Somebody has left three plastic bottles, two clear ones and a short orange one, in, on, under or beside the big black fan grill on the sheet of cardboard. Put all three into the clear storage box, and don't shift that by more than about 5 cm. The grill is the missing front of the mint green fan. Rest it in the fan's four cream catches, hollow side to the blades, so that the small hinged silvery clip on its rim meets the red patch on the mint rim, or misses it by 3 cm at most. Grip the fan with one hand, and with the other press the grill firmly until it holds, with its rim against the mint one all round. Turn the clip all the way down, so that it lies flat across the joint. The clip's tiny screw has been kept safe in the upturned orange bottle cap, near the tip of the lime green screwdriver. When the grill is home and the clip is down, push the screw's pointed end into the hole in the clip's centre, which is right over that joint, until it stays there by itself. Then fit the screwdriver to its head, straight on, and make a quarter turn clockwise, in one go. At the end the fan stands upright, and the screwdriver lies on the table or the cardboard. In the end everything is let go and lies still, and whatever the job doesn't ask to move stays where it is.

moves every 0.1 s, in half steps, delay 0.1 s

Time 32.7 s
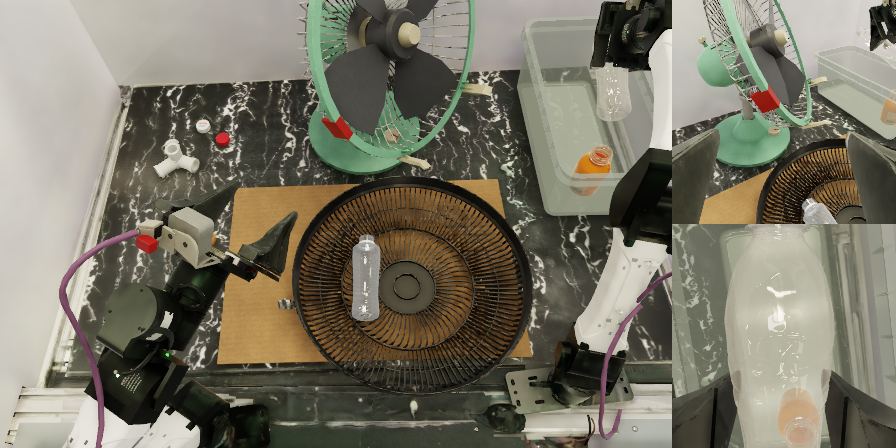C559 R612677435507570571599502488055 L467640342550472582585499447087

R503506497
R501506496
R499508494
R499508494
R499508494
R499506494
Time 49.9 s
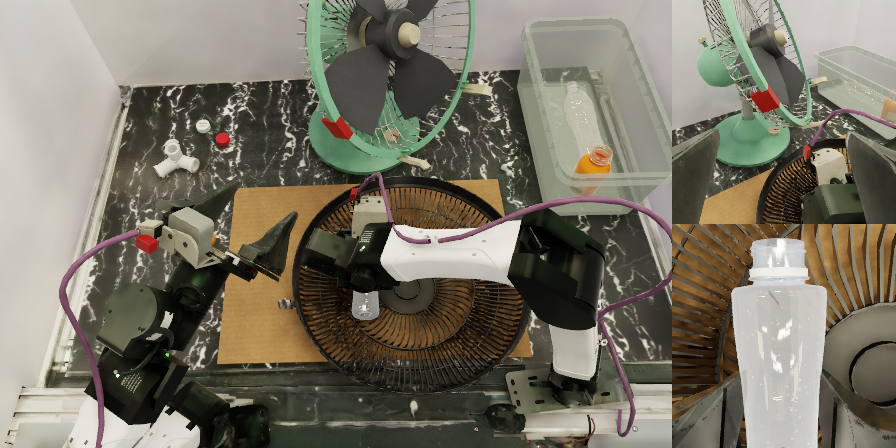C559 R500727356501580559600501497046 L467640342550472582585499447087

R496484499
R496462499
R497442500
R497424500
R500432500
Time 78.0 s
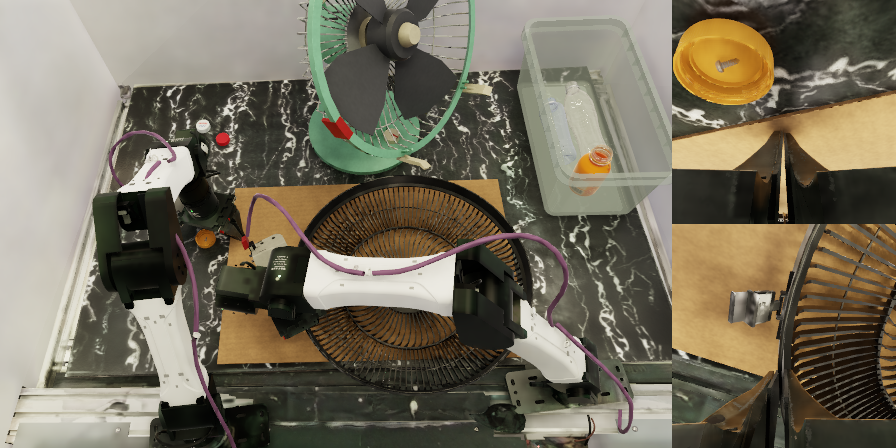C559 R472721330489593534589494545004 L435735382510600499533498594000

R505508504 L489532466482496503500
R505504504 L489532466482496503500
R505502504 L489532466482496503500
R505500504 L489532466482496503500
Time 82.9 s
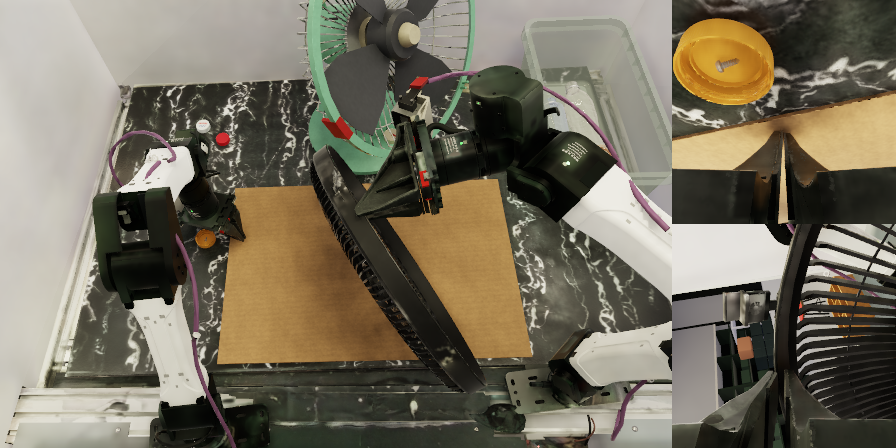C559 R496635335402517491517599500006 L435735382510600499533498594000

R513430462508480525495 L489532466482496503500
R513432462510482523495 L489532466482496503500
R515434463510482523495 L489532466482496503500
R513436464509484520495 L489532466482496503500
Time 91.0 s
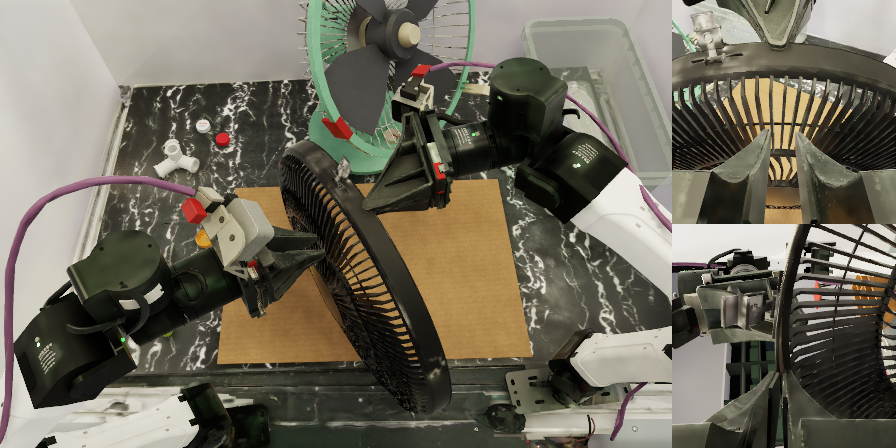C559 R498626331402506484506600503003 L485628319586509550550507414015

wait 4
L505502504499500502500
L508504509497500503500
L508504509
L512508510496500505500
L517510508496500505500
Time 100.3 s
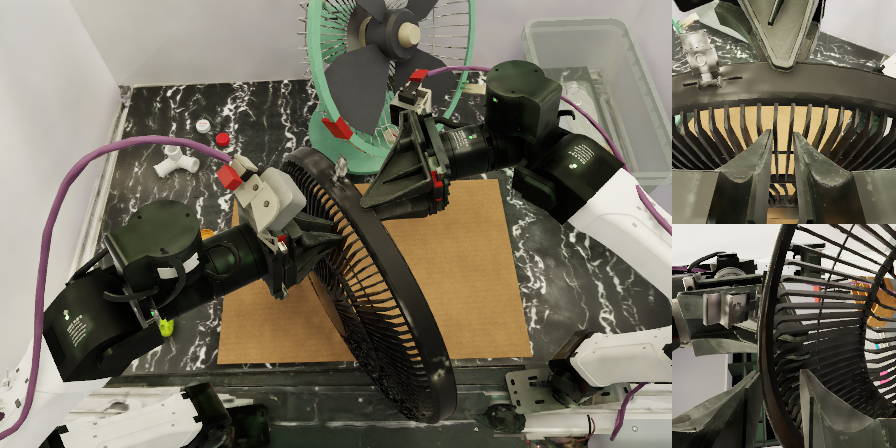C559 R497628331402508483508600501028 L491629323585515551551501414013

R541494513 L509490505504500495490
R563492520 L509490505505500497490
R581506527502500494500 L509490505505500497490
R586518521504496488500 L508496506
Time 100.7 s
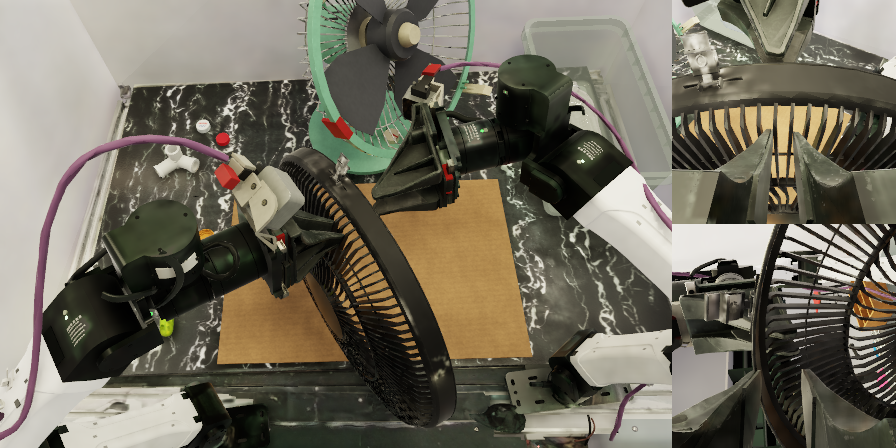C559 R504631338401510489510600500028 L491625323586510551551501414012

R567508497506488492500 L508518506
R554512490510486488500 L508540509493498512490
R546522491511484483500 L509546508490500515490
R548536501513486477500 L508544506491498514490
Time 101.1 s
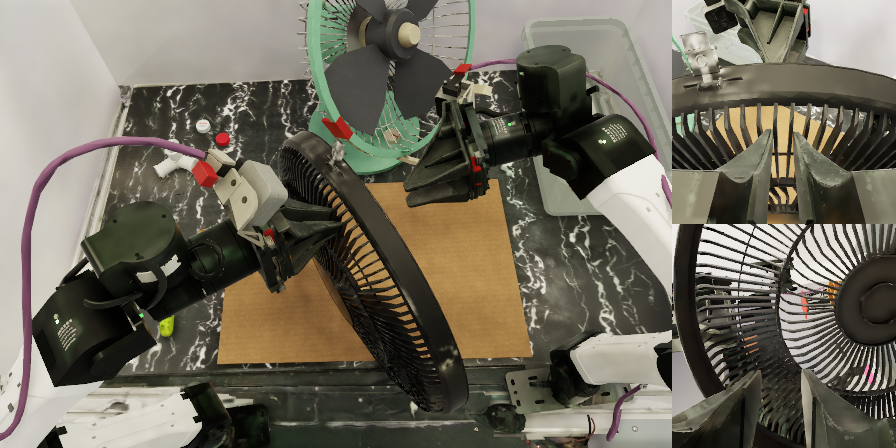C559 R512638341403521488521598499028 L491622323586504551551502414012

R552550509511490473472 L506542505491500514490
R552558506511490470472 L503536503494500511490
R552556506512490469482 L500526503495498509490
R551556510515492469500 L499514502
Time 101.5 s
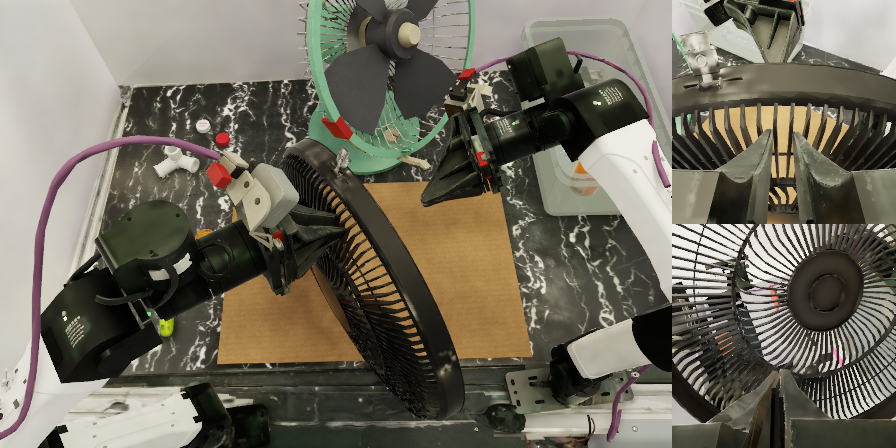C559 R519650346408537486537593500000 L492627324586511550551501414012

R550556515516494467500 L499504502
R549556519516496467500 L497494500
R547554525518496468500 L497492500
R546556532518498468500 L497492500
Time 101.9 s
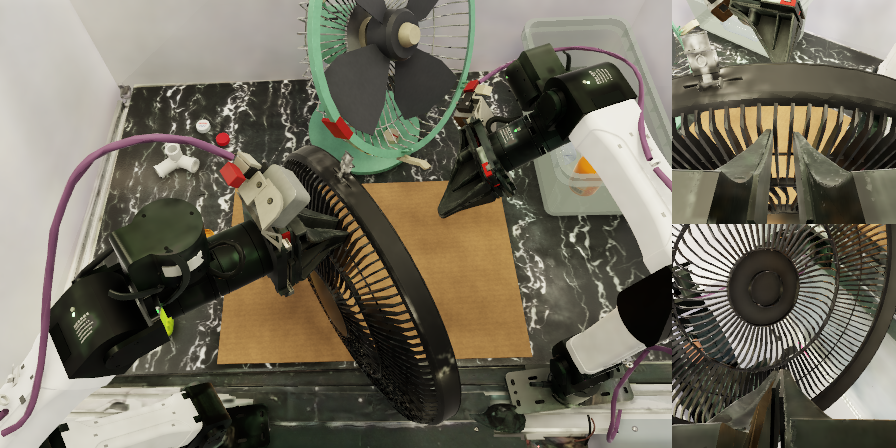C559 R526662349417554485554584503000 L492628324585513551551501414012

R545556537518498468500 L497492500
R544558538516498467500 L497492500
R545564539515500466500 L498492499
R544566541512500466500 L498492499
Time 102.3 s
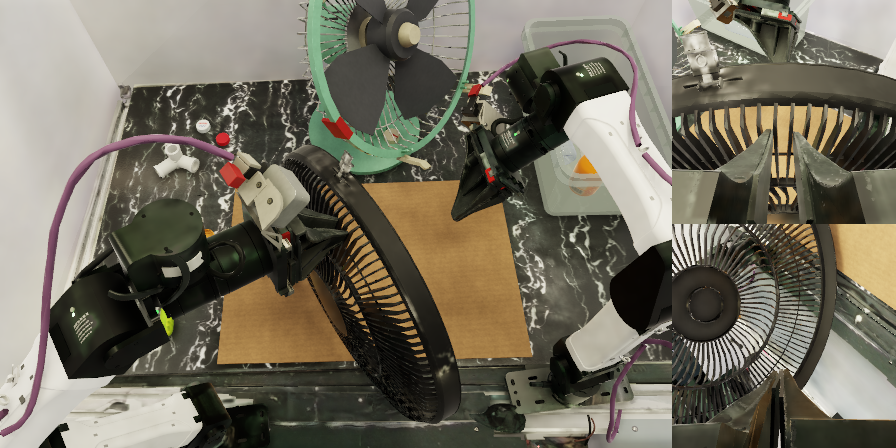C559 R533673354428569487568573509000 L492628324585513551551501414012

R544570541511502465500 L498494499
R544574544512502463500 L500494500
R545574547512502463500 L500494500
R544574551513504464500 L500496500
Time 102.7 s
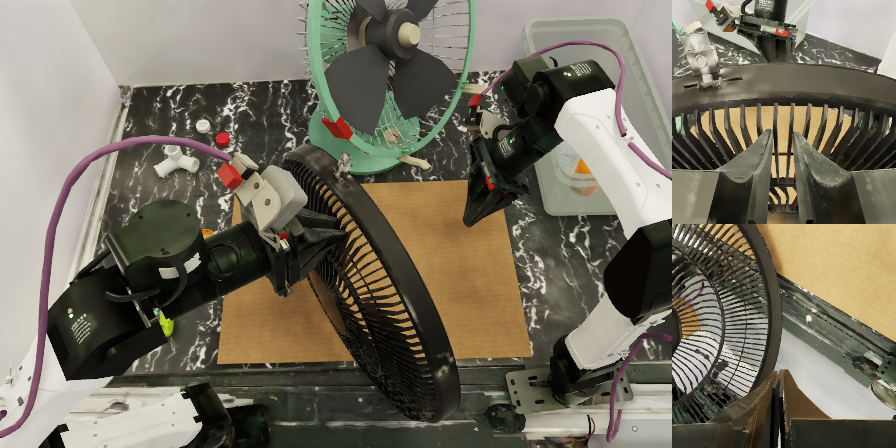C559 R540685357443581487581558510000 L492628324585513551551502414012

R544574557516504464500 L502496501
R544574557516504464500 L502496501
R543574558516504464500 L501496498
R543574561518504465500 L501496498
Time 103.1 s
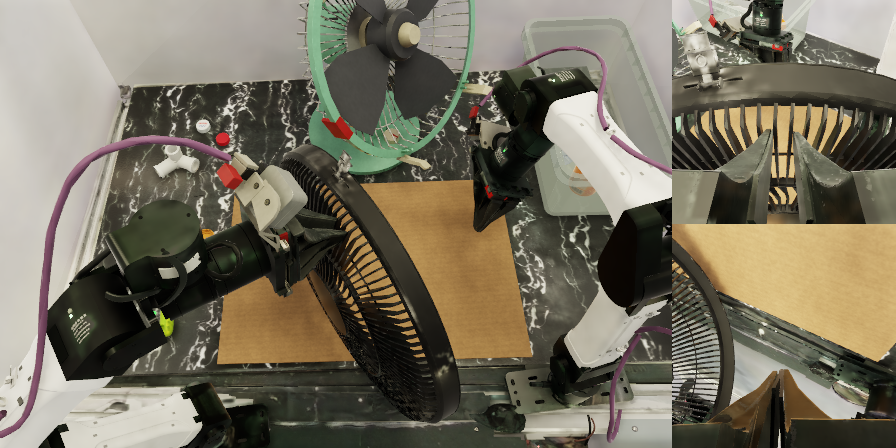C559 R547697362460591489590541512000 L492628324585513551551502414012

R543572561518504465500 L501496498
R543572561518504465500 L502496501
R542572562519504464500
R542572562517506463500
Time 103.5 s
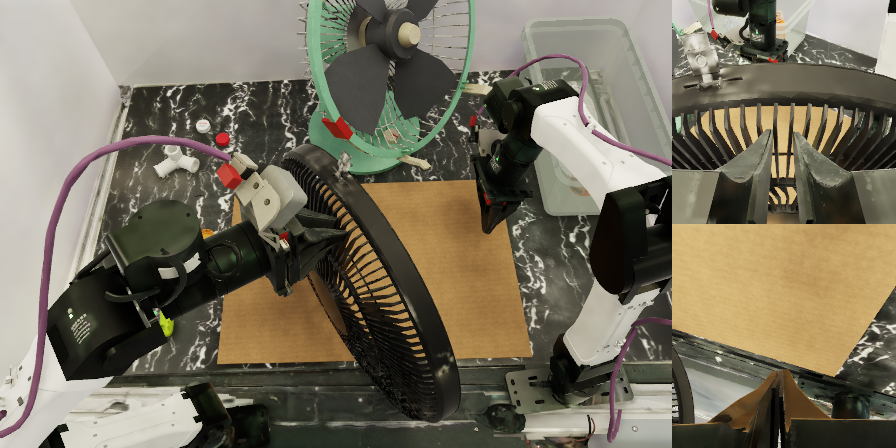C559 R554709368477597492596524514000 L492628324585512551551502414012

R539576560518506465500
R535578559518506468500
R528570554517506473500
R513564547517506483500
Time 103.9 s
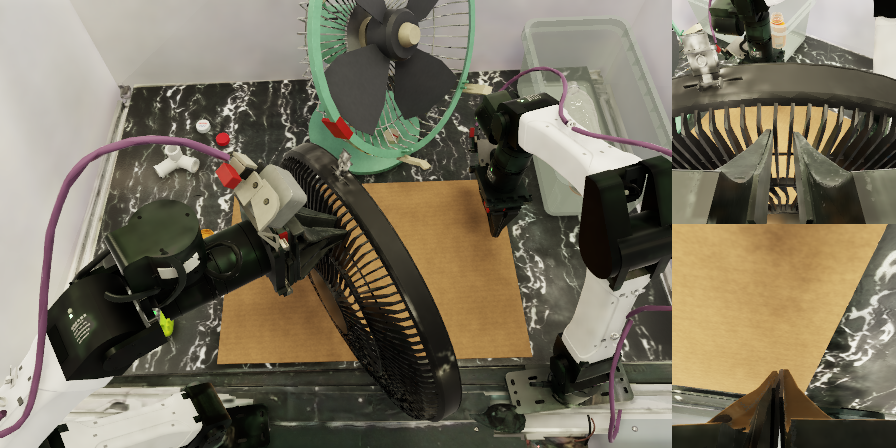C559 R561722372494600493599507514000 L492627324585512551551502414012

R503556541516506493500
R495548532514506499500
R489534530514506501500
R486528530513506503500
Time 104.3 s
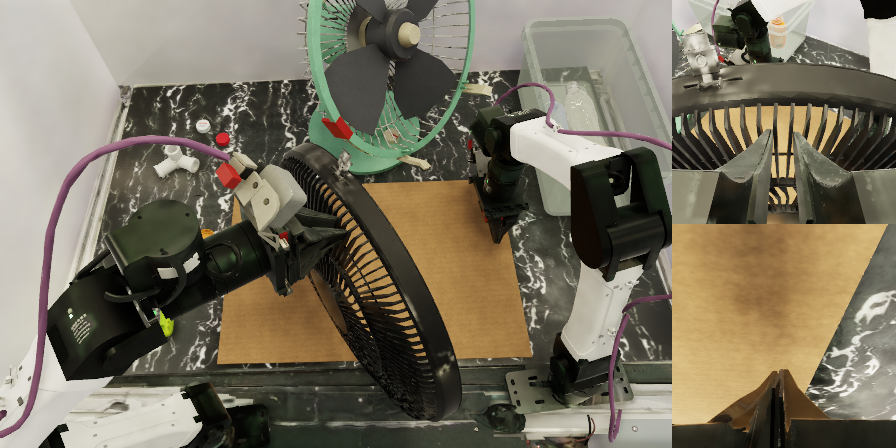C559 R563731374498600495599502515000 L492627324585512551551502414012

R487524528513506503500
R487522526512506502500
R487516523509506502500
R488510521509506502500
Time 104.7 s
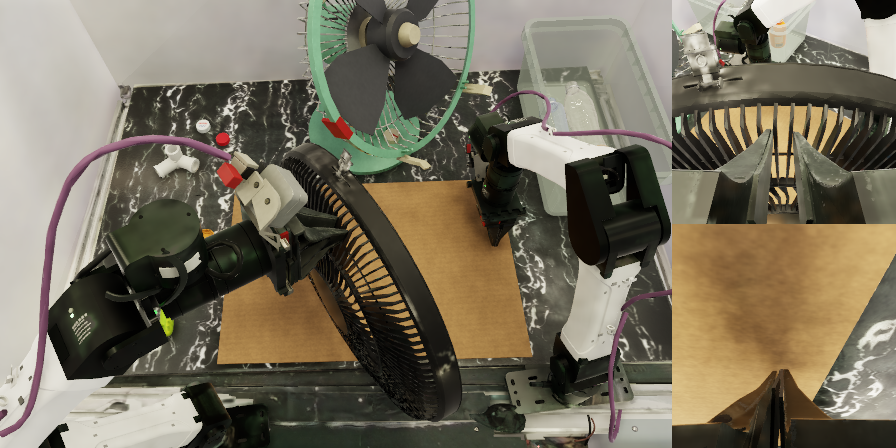C559 R563734374498600496599502515000 L492628324585512551551502414012

R488506521509506502500
R488508518509506502500
R489510517507506501500
R489512517507506501500
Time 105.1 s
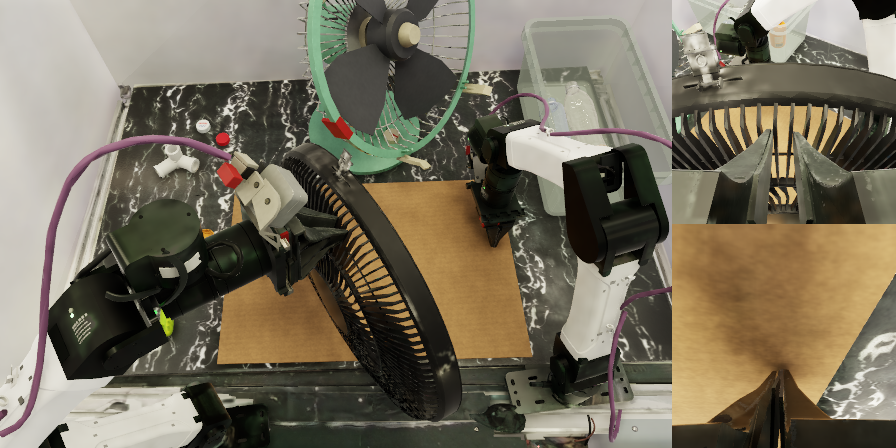C559 R563736375498600497599502515000 L492628324585512551551502414012

R491514514504506501500
R490514512504506501500
R490514512504506501500
R490514512504506501500
R490514512504506501500
R490512512504506501500
R490512512504506501500
R490514512504506501500
R490514512504506501500
R490512512504506501500 L502502507496508505490
R490512512504506501500 L507504513494514511490
R490512512504506501500 L511506519491522514490
R490514512504506501500 L513514513491528518490
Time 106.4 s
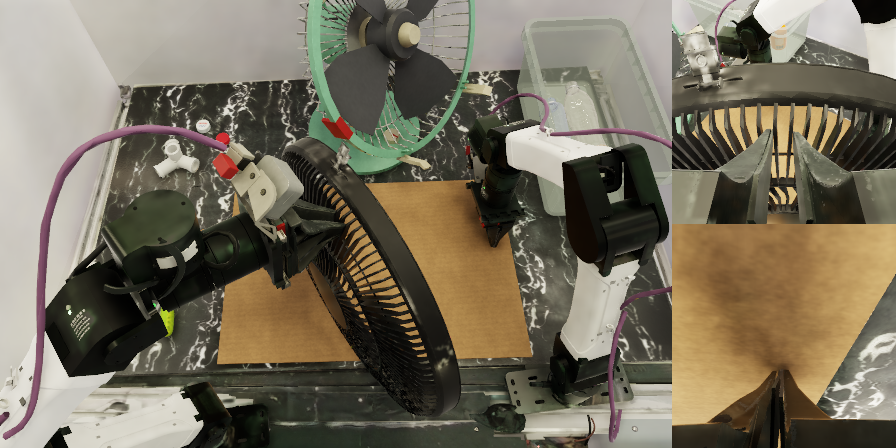C559 R563736375498600497599502515000 L491625327585512551551502414012

R490514512504506501500 L519528505485534521490
R490514512504506501500 L520538498483538525490
R490512512504506501500 L515538491481538523490
R490512512504506501500 L509534486482536522490
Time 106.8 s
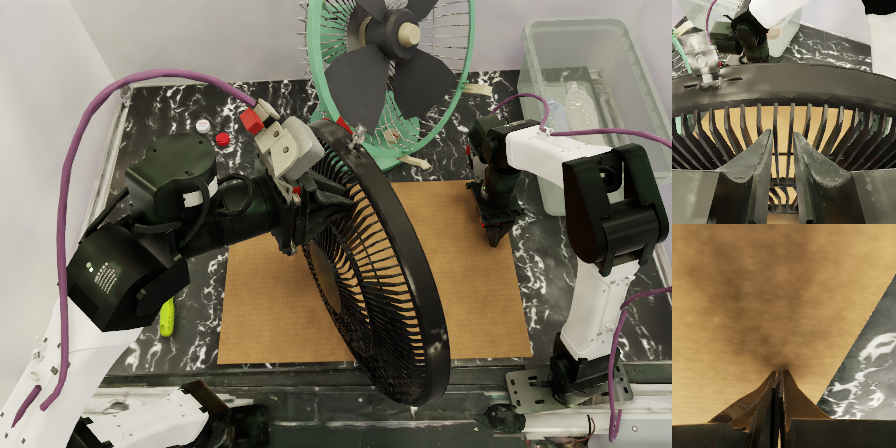C559 R563736375498600497599502515000 L495627334589522541541502409012

R490514512504506501500 L504538480486528517490
R490512512504506501500 L502544476487522513490
R490514512504506501500 L499548473487516510490
R490514512504506501500 L496550476485512509490
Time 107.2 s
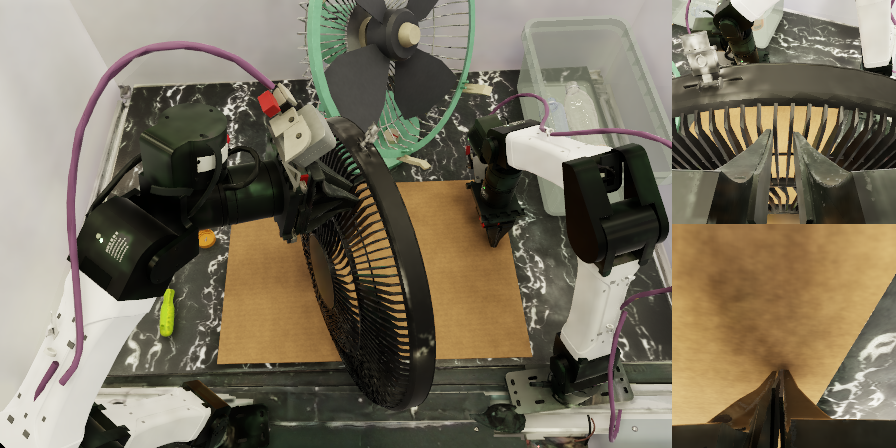C559 R563736375498600497599502515000 L496627334591525532533503406012

R490512512504506501500 L494554479485508509490
R490512512504506501500 L492552481488506508490
R490512512504506501500 L494544482489506507490
R490512512504506501500 L495534483491506505490
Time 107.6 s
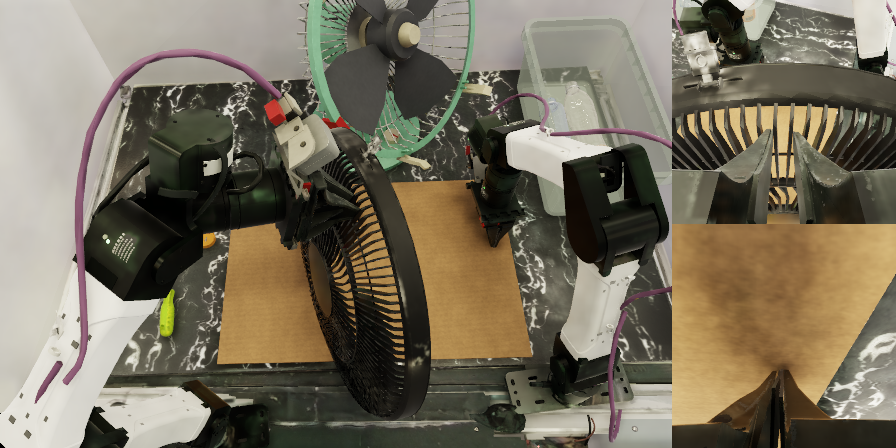C559 R563736375498600497599502515000 L496631333591528531532501405012

R490512512504506501500 L497528485492506504490
R490512512504506501500 L497526485492506504490
R490514512504506501500 L497526485492506504490
R490512512504506501500 L497526485492506504490
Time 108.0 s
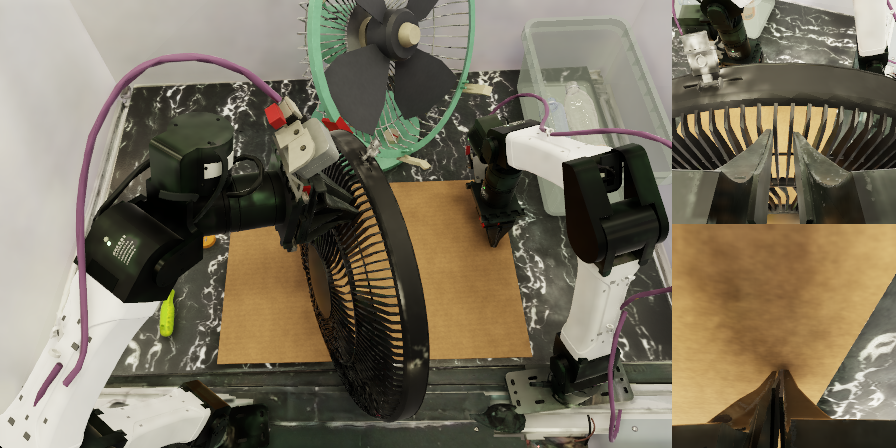C559 R563736375498600497599502515000 L496632333591528531532501405012

R490512512504506501500 L497526485492506504490
R490512512504506501500 L496524486492504504490
R490514512504506501500 L496516489492504504490
R490514512504506501500 L497512495495502503490
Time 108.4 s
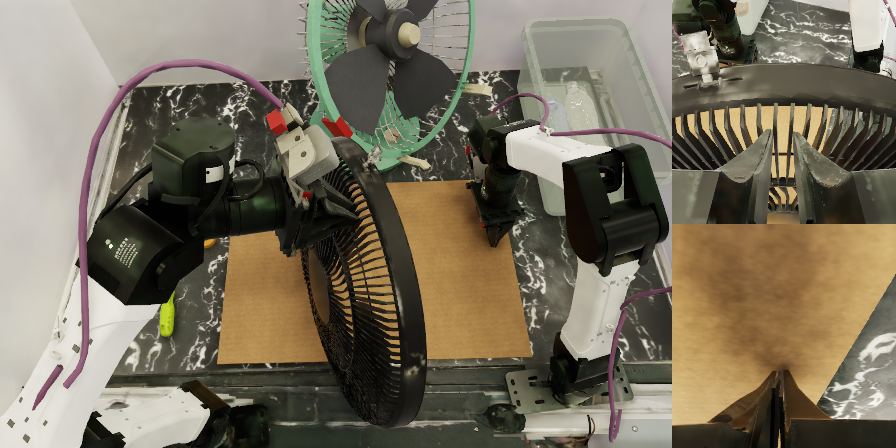C559 R563736375498600497599502515000 L496634332592529528530500404012

R490512512504506501500 L498510496495500503490
R490512512504506501500 L497510497
R490512512504506501500 L498508499
R490514512504506501500 L498506499
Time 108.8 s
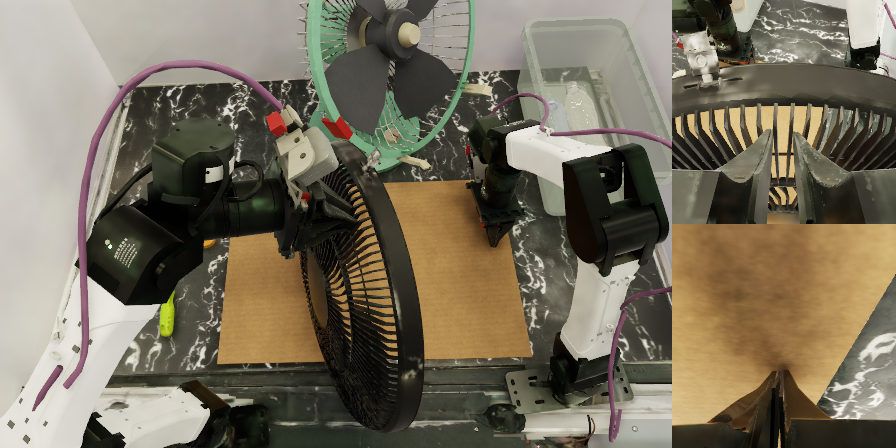C559 R563736375498600497599502515000 L496634331591530527529499404012

R490512512504506501500 L498504499
R490514512504506501500 L498504499
R490512512504506501500 L498504499
R490512512504506501500 L498504499
R490514512504506501500 L498504499
R490512512504506501500 L498504499
R490512512504506501500 L498504499
R490512512504506501500 L498504499
R490514512504506501500 L500504500
R490514512504506501500 L498504499
R490512512504506501500 L500504500
R490512512504506501500 L499504502
R490512512504506501500 L518508499498508506490
R490514512504506501500 L538512497498516509490
R490514512504506501500 L558516495497524510490
R490512512504506501500 L568520496497526513490
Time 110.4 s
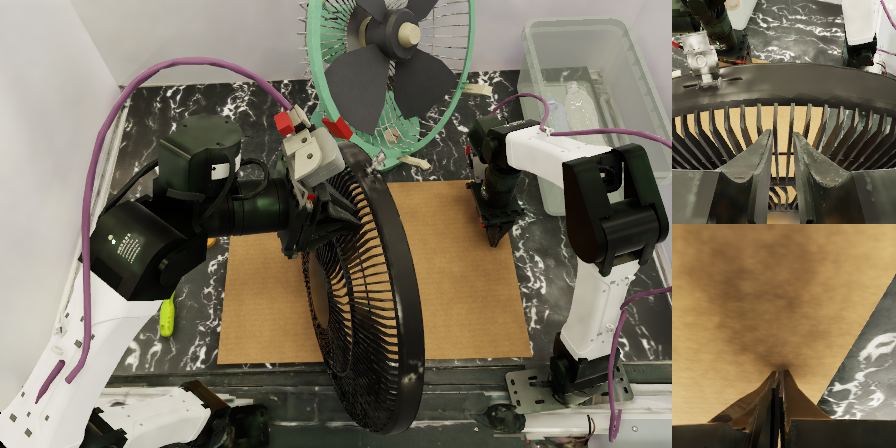C559 R563736375498600497599502515000 L499635331592532522524499403012

R490512512504506501500 L569522494497528513490
R490514512504506501500 L569524491497530513490
R490514512504506501500 L571528485497532513490
R490512512504506501500 L573532480499534514490
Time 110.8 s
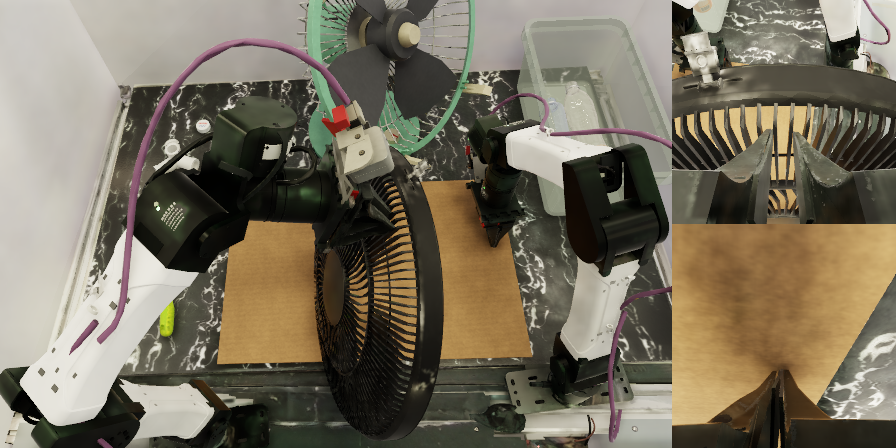C559 R563736375498600497599502515000 L509636330592538511512499401012

R490512512504506501500 L577538465499538514490
R490514512504506501500 L579544456499538517490
R490514512504506501500 L557538464500530513490
R490512512504506501500 L554542462499528514490
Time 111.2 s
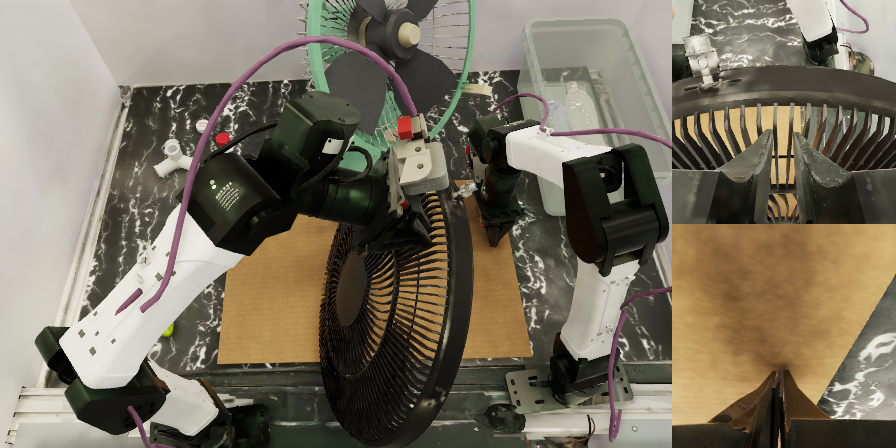C559 R563736375498600497599502515000 L521640324590544495495500400012

R490512512504506501500 L554544459499528514490
R490512512504506501500 L549542462499526514490
R490514512504506501500 L555552454499528517490
R490514512504506501500 L552556449501528518490
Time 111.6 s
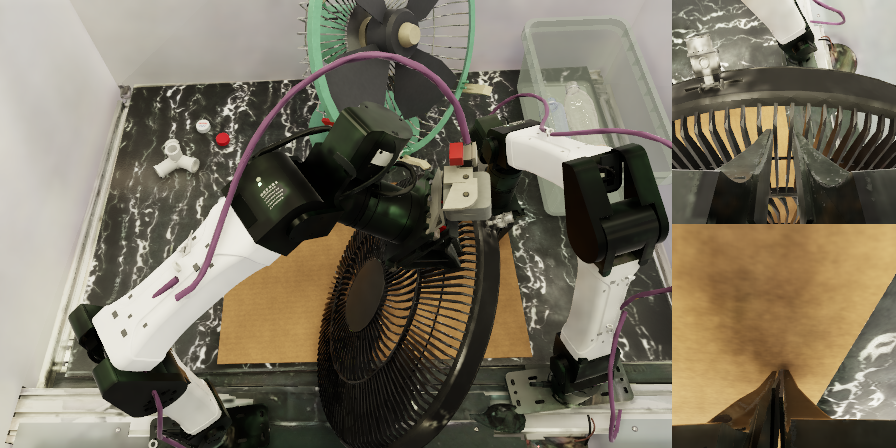C559 R563736375498600497599502515000 L529644318586548484482500402013

R490512512504506501500 L542550454500524516490
R490512512504506501500 L540558450502524517490
R490512512504506501500 L539562449503522518490
R490514512504506501500 L534558455503518518490
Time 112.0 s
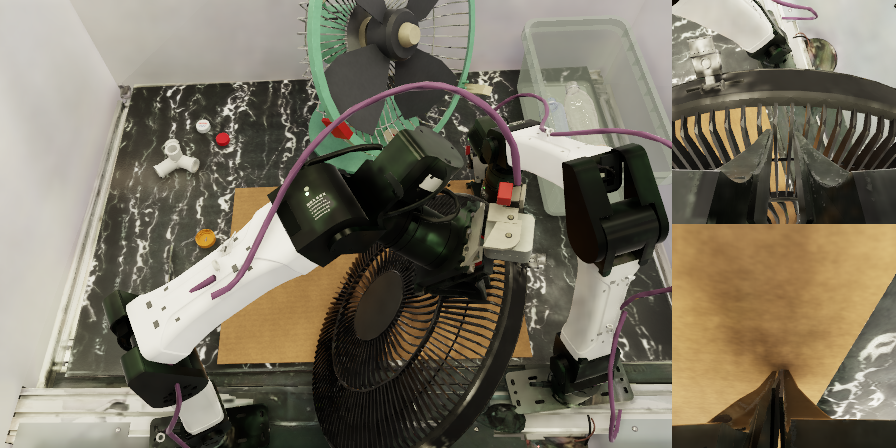C559 R563736375498600497599502515000 L536649309581553474469500405013

R490512512504506501500 L532566454504518521490
R490512512504506501500 L530572450505520522490
R490512512504506501500 L521566458506518521490
R490512512504506501500 L515574456508518522490
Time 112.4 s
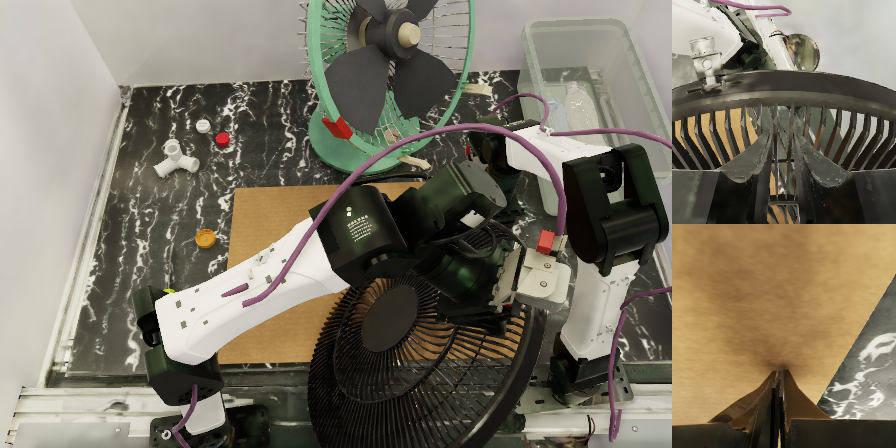C559 R563736375498600497599502515000 L541656300574558466458500409013

R490514512504506501500 L511580455510518526490
R490512512504506501500 L505574465510514523490
R490512512504506501500 L501588464511516527490
R490512512504506501500 L495596465514518530490
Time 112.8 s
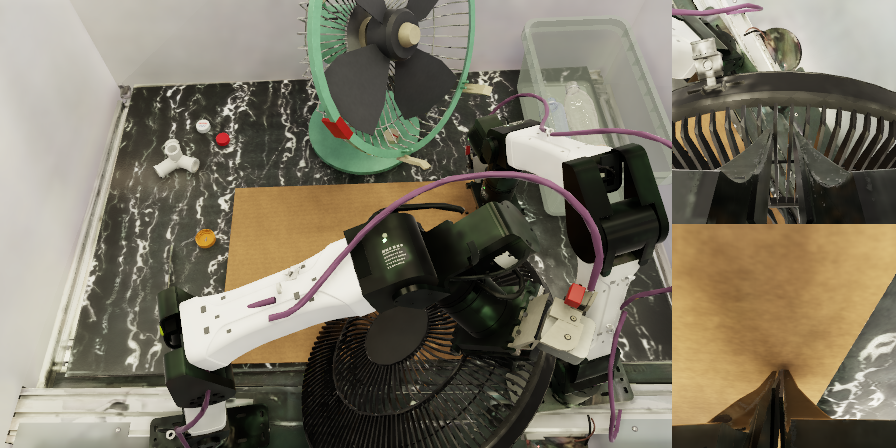C559 R563736375498600497599502515000 L544662291567564461450500414012

R490514512504506501500 L492586475514514527490
R490512512504506501500 L490598474514518530490
R490512512504506501500 L487604474517522529490
R490512512504506501500 L482614475520526532490
